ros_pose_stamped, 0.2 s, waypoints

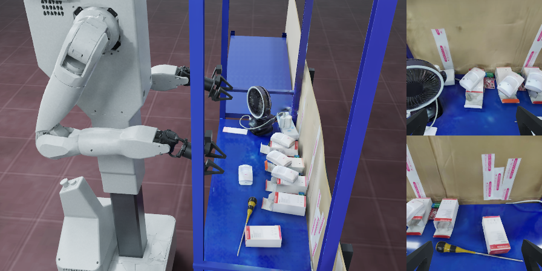R 451 -253 299, 93 -3 -36, -3 -100 -1, 89. L 452 253 310, 94 2 -35, 2 -100 -1, 89. Base. Head 0 40. Camera 519 -1557 1314, -8 82 -56, 99 10 0
right_pose: {position: {x: 0.4512, y: -0.2527, z: 0.2989}, orientation: {x: 0.824, y: -0.015, z: 0.566, w: 0.006}}
right_gripper: {position: 0.0893}
left_pose: {position: {x: 0.4525, y: 0.2532, z: 0.3101}, orientation: {x: -0.820, y: -0.005, z: -0.572, w: 0.008}}
left_gripper: {position: 0.0892}
base: {forward: 0.0000, left: 0.0000, turn_left: 0.000}
head: {pan: 0.000, tilt: 0.697}

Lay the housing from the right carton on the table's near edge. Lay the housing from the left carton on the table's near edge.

right_pose: {position: {x: 0.4512, y: -0.2525, z: 0.2989}, orientation: {x: 0.824, y: -0.014, z: 0.566, w: 0.005}}
base: {forward: 0.0098, left: 0.0019, turn_left: -0.002}
